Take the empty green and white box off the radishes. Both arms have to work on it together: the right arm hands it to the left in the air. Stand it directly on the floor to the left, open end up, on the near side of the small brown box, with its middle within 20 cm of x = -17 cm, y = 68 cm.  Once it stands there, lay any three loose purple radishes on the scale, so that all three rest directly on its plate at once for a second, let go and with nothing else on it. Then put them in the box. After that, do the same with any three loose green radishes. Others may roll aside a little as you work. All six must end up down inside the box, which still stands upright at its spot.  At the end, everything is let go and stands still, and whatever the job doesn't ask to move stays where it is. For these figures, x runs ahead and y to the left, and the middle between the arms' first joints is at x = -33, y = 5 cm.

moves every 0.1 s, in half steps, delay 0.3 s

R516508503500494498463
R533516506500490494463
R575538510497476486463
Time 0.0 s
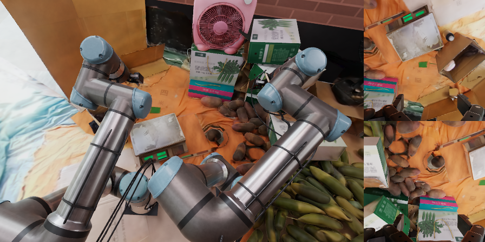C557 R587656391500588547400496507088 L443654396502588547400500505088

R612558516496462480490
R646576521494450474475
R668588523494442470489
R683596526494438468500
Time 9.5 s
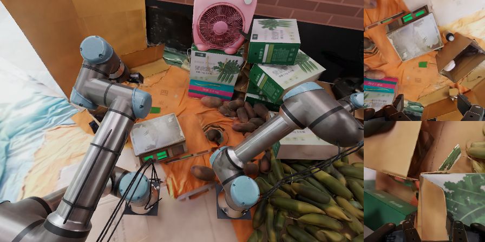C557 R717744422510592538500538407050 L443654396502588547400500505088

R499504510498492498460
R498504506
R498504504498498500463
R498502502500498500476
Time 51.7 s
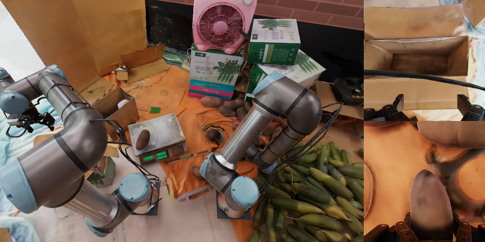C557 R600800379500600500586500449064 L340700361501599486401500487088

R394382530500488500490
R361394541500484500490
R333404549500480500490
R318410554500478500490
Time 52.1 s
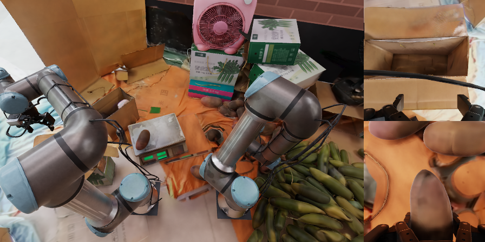C557 R597786380500600500587500450064 L340700361501599486401500487088

R308418557500476500490
R302424559500476500490
R294436560500476500490
R290444562500476500490
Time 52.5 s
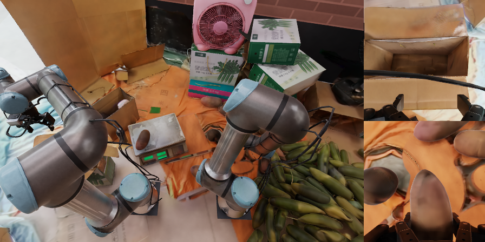C557 R579775385500600500590500457064 L340700361501599486401500487088

R284458563500476500490
R280468565500476500490
R276480565500478500490
R272488565500478500490
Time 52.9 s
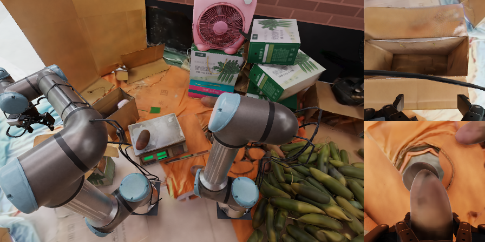C557 R555767393500600500594500466064 L340700361501599486401500487088

R270494566500478500490
R270498566500476500490
R268498566500476500490
R268500566500476500490
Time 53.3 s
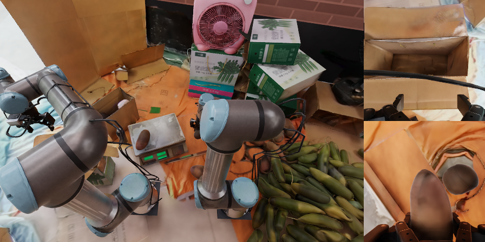C557 R529764401500600500597500475064 L340700361501599486401500487088

R270500566500476500490
R270502566500478500490
R296516558500480500490
R319530550500484500490
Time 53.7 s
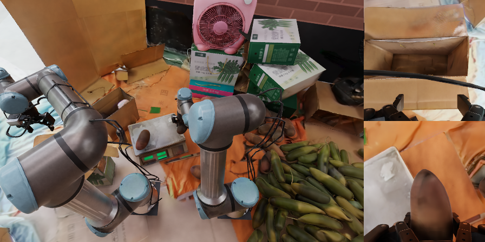C557 R502763409500600499599500485064 L340700361501599486401500487088

R362556537500488500490
R398576528500492500490
R431580517
R453578514
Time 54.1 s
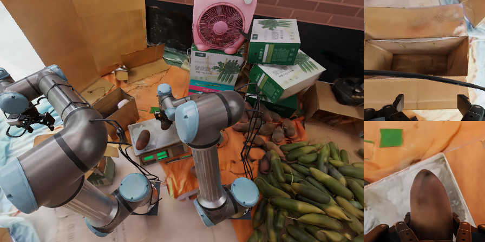C557 R477765417500600499600500493064 L340700361501599486401500487088

R471556508
R482536505
R488520503
R492510503
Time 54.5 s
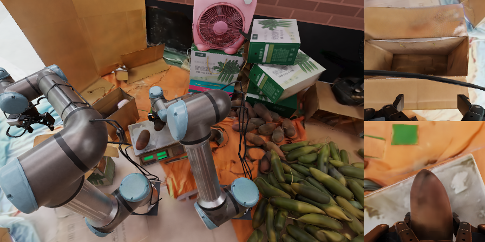C557 R467774419500600499600500496064 L340700361501599486401500487088

R496504500
hold
hold
R502496500
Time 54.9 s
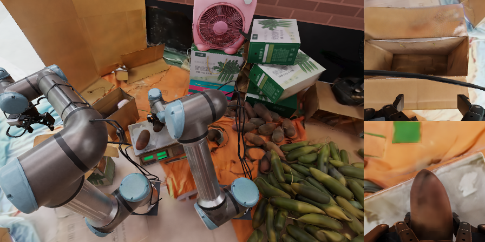C557 R465778420500600499600500496064 L340700361501599486401500487088

R502496500
R502496500
R502496500
R502496500
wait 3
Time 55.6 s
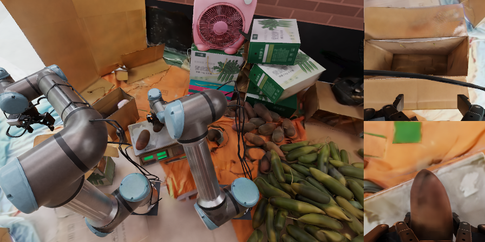C557 R465778420500600500600500496064 L340700361501599486401500487088

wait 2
R500502500500500500518
R500502500500500500518
R500502500500500500518
R500502500500500500518
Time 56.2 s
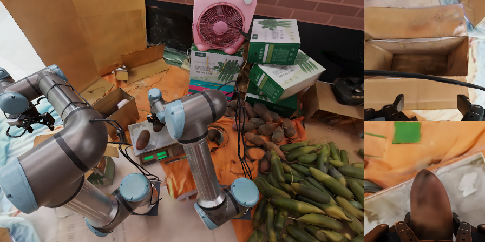C557 R465777420500600499600500496064 L340700361501599486401500487088

R500502500500500500516
hold
hold
hold
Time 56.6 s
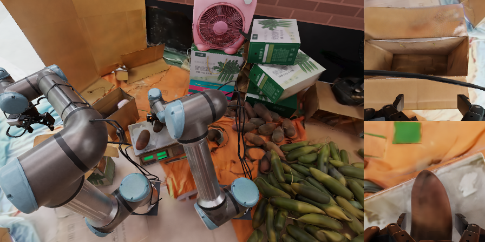C557 R465777420500600500600500496081 L340700361501599486401500487088

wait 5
R500480500
R500462500
R500422500
R498384502
R532380500502494502500
R566388495502488502500
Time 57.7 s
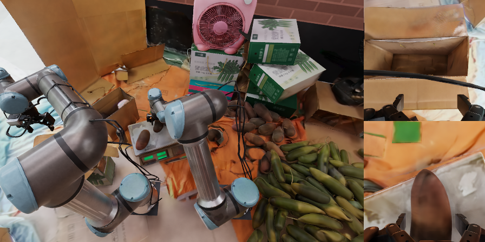C557 R466776420500600499600500496082 L340700361501599486401500487088

R618418489502478502500
R659446482500470500500
R689468480500464500500
R705480478500460500500
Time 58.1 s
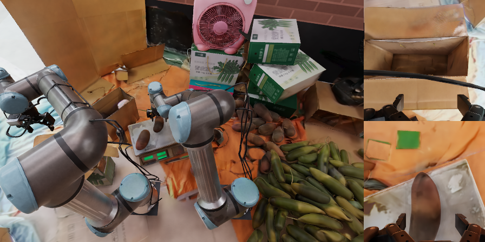C557 R469764420500600500600500498082 L340700361501599486401500487088

R713486478500458500500
R717490476500456500500
R719490475500456500500
R721490475502456500500
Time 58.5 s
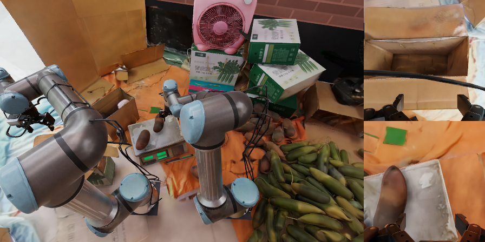C557 R490759418500600499599500512082 L340700361501599486401500487088

R721492475502456500500
R721492475502458500500
R721496475502458500500
R719500475500458500500
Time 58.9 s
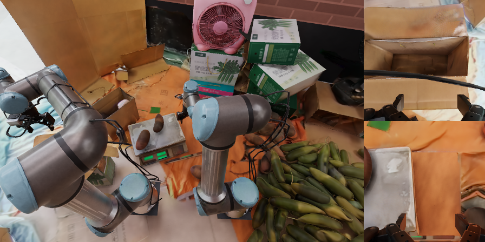C557 R516758415500600499595500530082 L340700361501599486401500487088

R719506475500460500500
R719510475500460500500
R719516475500462500500
R719522475500462500500
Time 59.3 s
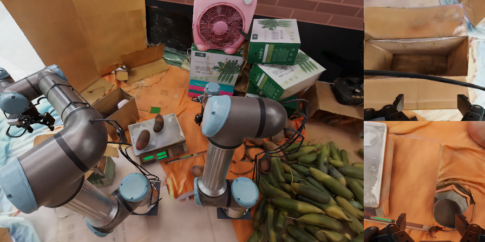C557 R543758412500600499589500546082 L340700361501599486401500487088

R719526475502464500500
R719530475502464500500
R719534475500464500500
R719536475500466500500
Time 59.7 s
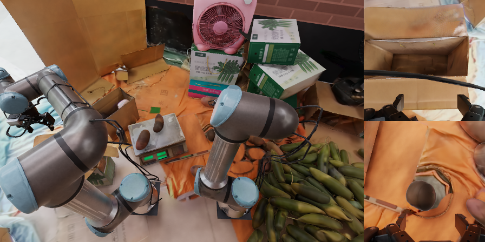C557 R569759409500600499580501560082 L340700361501599486401500487088

R719538475500466500500
R721536477500466500500
R705546478500468500500
R689554480500470500500
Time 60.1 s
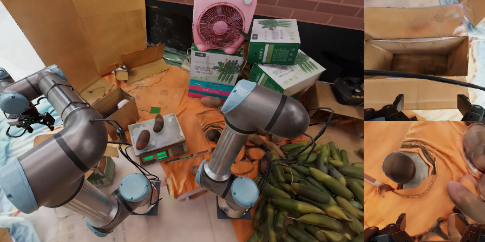C557 R595764407500600499570501571082 L340700361501599486401500487088

R643578483500478500500
R601600488502484500500
R562600493502490500500
R534592495
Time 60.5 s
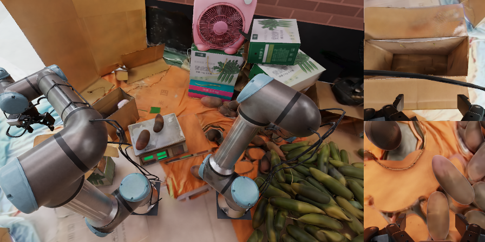C557 R620769404500600499560501580082 L340700361501599486401500487088

R518566499
R508542501
R504522502
R502510502
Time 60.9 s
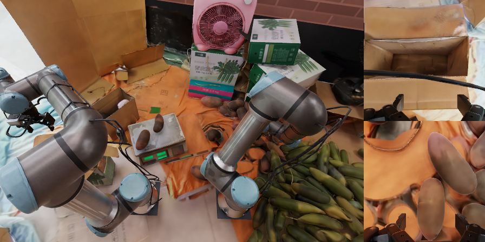C557 R629780403499600500556501583082 L340700361501599486401500487088

R502504502
hold
hold
hold
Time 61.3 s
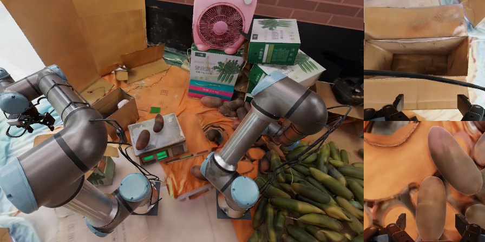C557 R630784403499600500555500583082 L340700361501599486401500487088

hold
R502502502500502500506
R502506502500504500506
R502510502500506500506
R504512502500508500506
R504514502498508500500
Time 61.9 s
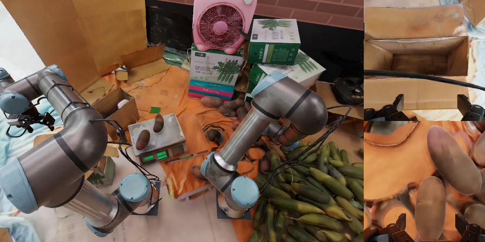C557 R630785403500600500556500583082 L340700361501599486401500487088

R504514502498508500500
R504514500498508500500
R504516500500508500500
R502516500500506500500
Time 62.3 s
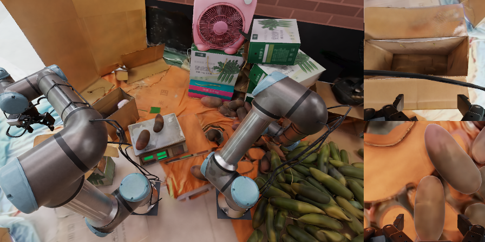C557 R630786403500600500558500582087 L340700361501599486401500487088

R502518500
R500520500
R500520500
R500520500
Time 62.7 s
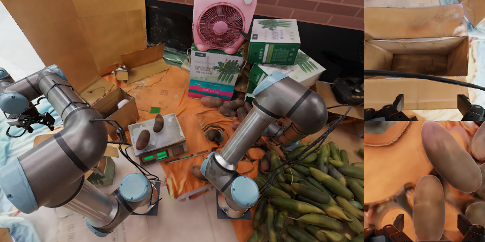C557 R631788403500600500560500580087 L340700361501599486401500487088

R500520500
R500522500
R498522500
R498522498
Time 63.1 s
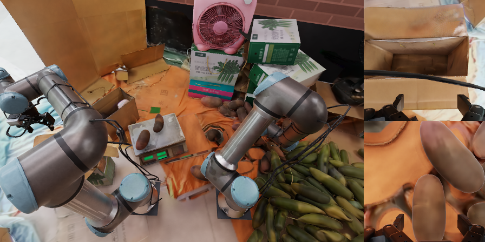C557 R631790403500600500561500579087 L340700361501599486401500487088

R498522498
R498520498
R500520500
R500520500
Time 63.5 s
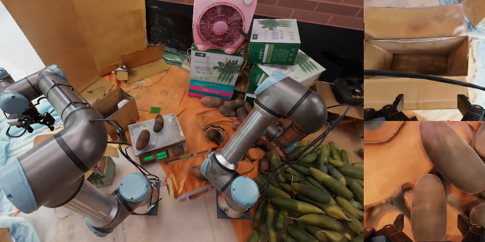C557 R631793403500600500561500579087 L340700361501599486401500487088

R500520500
R500516500
R498516498
R498514498
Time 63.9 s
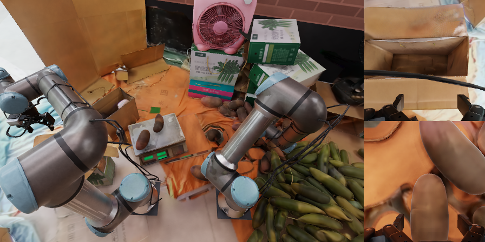C557 R631795403500600500561500579087 L340700361501599486401500487088

R498514498
R498514500
R500512500
R500512500
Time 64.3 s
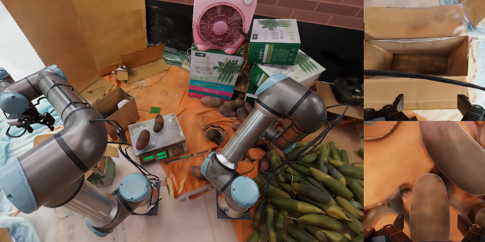C557 R631797403500600500561500579087 L340700361501599486401500487088

R500510500
R500510500
R498510500
R498510498
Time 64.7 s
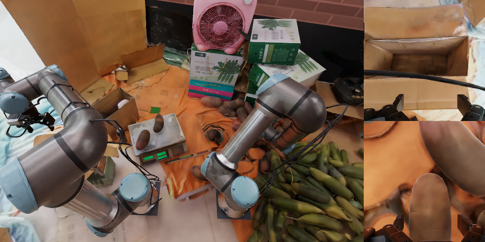C557 R631798403500600500561500579087 L340700361501599486401500487088

R498508498
R498508498
R498508498
R498508498
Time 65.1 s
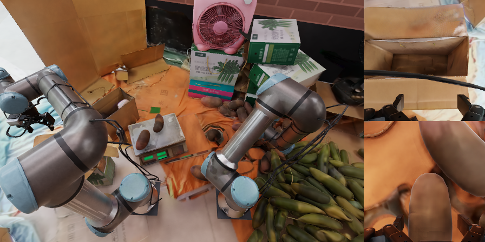C557 R631800403500600500561500579087 L340700361501599486401500487088

R500508500
R500510500
R500510500
R500508500
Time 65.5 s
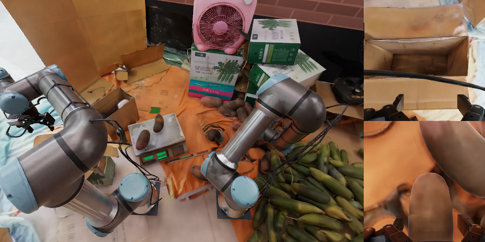C557 R631801403500600500561500579087 L340700361501599486401500487088

R500504500
R500502498
R498500498500500500460
R498500498500500500460
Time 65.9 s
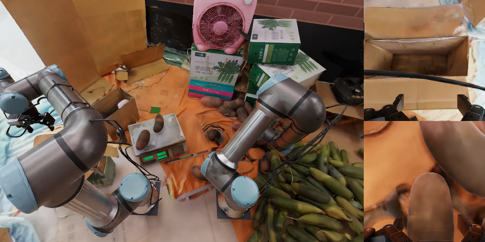C557 R631802403500600500561500579087 L340700361501599486401500487088

R498500498500500500460
hold
R498500500500500500460
R500500500500500500460
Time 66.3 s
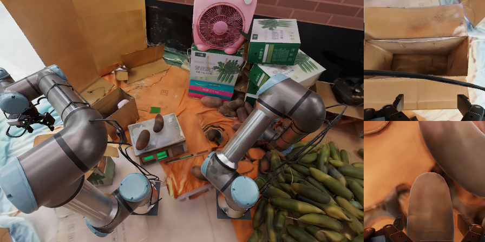C557 R631802403500600500561500579081 L340700361501599486401500487088

R500500500500500500460
R500500500500500500460
hold
hold
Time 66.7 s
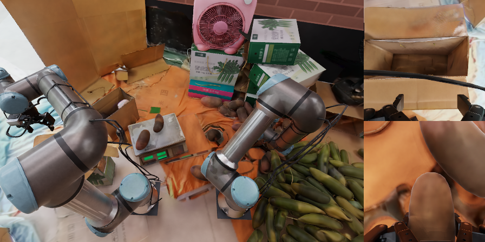C557 R631802403500600500561500579067 L340700361501599486401500487088

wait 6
R500482500
R500464500
R496424500
R496390502500502498490
R466374503500508498490
R438368503500516498490
R394380502500526498490
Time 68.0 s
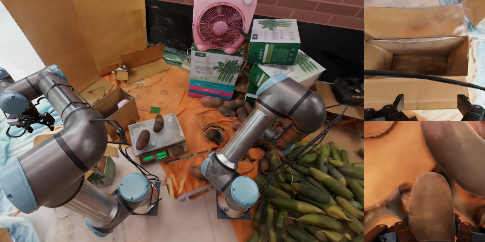C557 R631798403499600500561501579067 L340700361501599486401500487088

R356392501500534500490
R328404501500540500490
R311412500500542500490
R299420499500544500490
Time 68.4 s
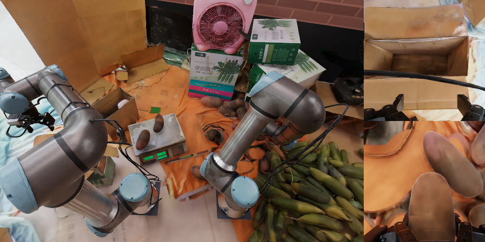C557 R624783403500600500566500575067 L340700361501599486401500487088

R293426500500546500490
R287438500500546500490
R283446498502546498490
R277460499502546498490
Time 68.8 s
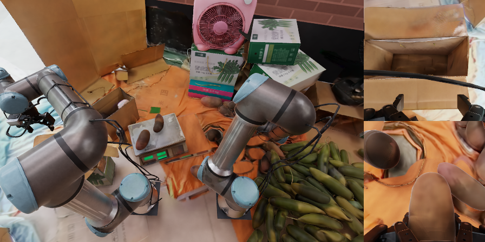C557 R602772404500600499578501563067 L340700361501599486401500487088

R273470499502546498490
R271480499500546500490
R267488498500546500490
R265492498500546500490
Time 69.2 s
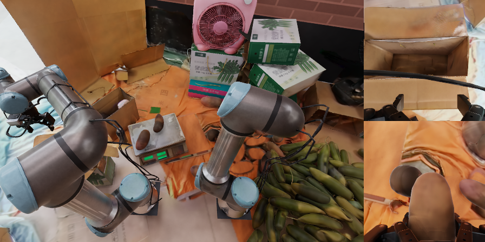C557 R576766404500600499588500547067 L340700361501599486401500487088

R263494502502546500490
R261498500500546500490
R261498500500546500490
R263500500500546500490
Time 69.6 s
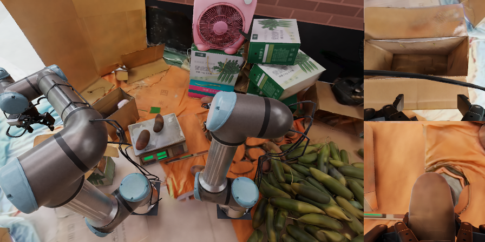C557 R548764404500600499596500529067 L340700361501599486401500487088

R263500500500546500490
R289516500502540500490
R313530498502534500490
R357554499502524500490
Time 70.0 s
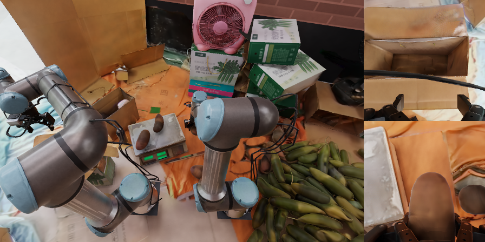C557 R520764404500600499599500510067 L340700361501599486401500487088

R394576500502514500490
R428578501500508500490
R450576502
R468554502
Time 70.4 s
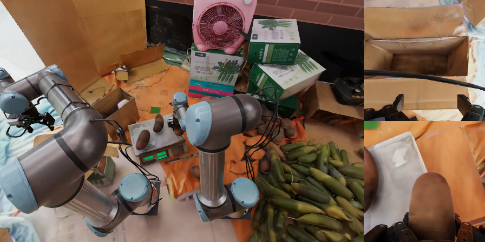C557 R498767404500600499600500495067 L340700361501599486401500487088

R480536504
R488520503
R494508502
R496504502
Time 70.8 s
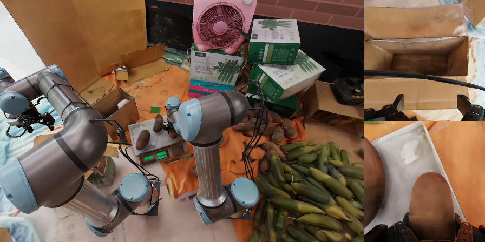C557 R491776403500600499600500493067 L340700361501599486401500487088

R498500502
hold
hold
hold
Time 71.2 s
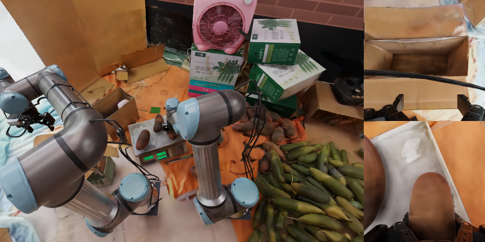C557 R490778403500600499600500493067 L340700361501599486401500487088

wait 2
R500500500500500500518 L517500511498500500500
R500500500500500500518 L532500522496500498500
R500480500500500500518 L574498547490502499500
R500462500500500500518 L612498570486502499500
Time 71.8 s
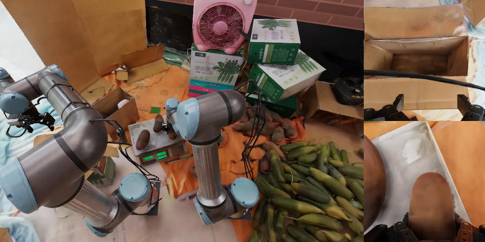C557 R490778404500600499600500493067 L340700361501599486401500487088

R500420500500500500516 L645496589482504499500
R500386500 L668496602478504500500
R534372495500508500500 L681496609478506500500
R565370489500514500500 L687498612476506500500
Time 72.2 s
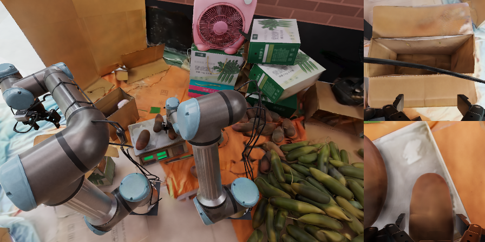C557 R490776404500600499600500493084 L347700366502599483401500487088

R615382481500524500500 L691498614476506500500
R654396474500532500500 L691496616476506500500
R680406468500538500500 L691496618476506500500
R694414467500542500500 L693498618476506500500
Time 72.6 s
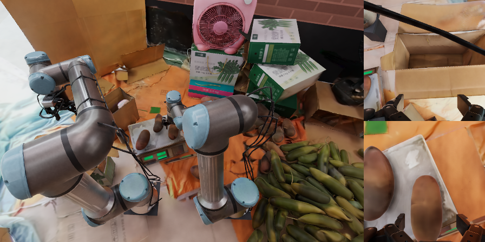C557 R493762404500600500600500490085 L368700379502596474401499490088

R702418465500544500500 L691504618474506500500
R706420464500544500500 L689510616474506500500
R706420462500544500500 L685522616474506498500
R706420462500544500500 L681534615472506498500
